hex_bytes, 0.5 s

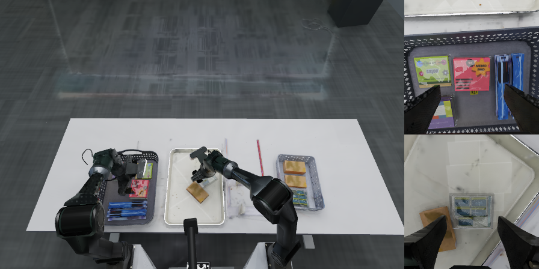R 7 960 405, -11 97 19, 85 -1 53, 77. L -298 916 352, 15 99 -1, -2 -1 -100, 89. Camera 1031, -1 84 54, 100 1 0

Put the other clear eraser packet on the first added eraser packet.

81F80086B7E68AF7F732B80080080080080080015C
